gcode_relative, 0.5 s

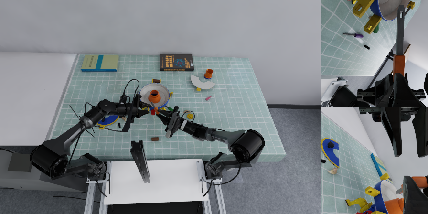R 223 -18 227, 52 85 -1, 54 -32 78, 16. L 238 43 246, 32 -79 -53, 54 -31 79, 28. Camera -194 -8 968, 52 -2 -85, -1 -100 2

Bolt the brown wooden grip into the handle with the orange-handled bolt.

T1 G91 G1 X40.2 Y-20.7 Z20.0 A-3.3 B7.9 C-7.8 S0.0
T2 G91 G1 X-0.3 Y-1.1 Z-1.0 A0.2 B-0.7 C-0.5 S28.3
